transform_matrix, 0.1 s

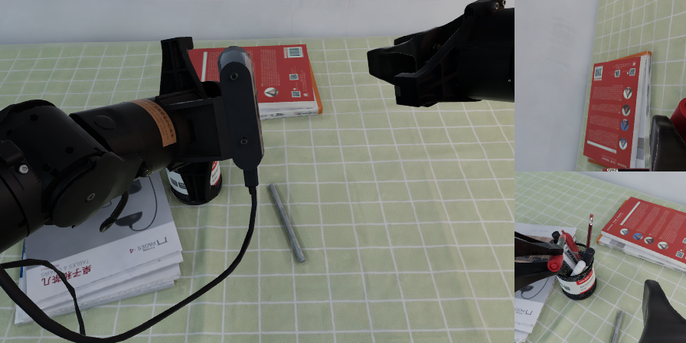R 328 -72 328, 68 55 -48, 59 -80 -9, 25. L 346 72 251, 74 -45 -49, -60 -12 -80, 15. Camera 21 32 558, 62 3 -78, 2 -100 -3
right matrix: 0.439 0.589 0.678 0.328 0.220 -0.803 0.555 -0.072 0.871 -0.095 -0.482 0.328; gripper: 0.025
left matrix: -0.301 -0.596 0.745 0.346 -0.886 -0.115 -0.450 0.072 0.354 -0.795 -0.493 0.251; gripper: 0.015

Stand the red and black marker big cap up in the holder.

right matrix: 0.440 0.589 0.677 0.328 0.222 -0.802 0.554 -0.072 0.870 -0.094 -0.484 0.328
left matrix: -0.192 -0.579 0.792 0.346 -0.813 -0.359 -0.459 0.093 0.550 -0.732 -0.402 0.265; gripper: 0.011
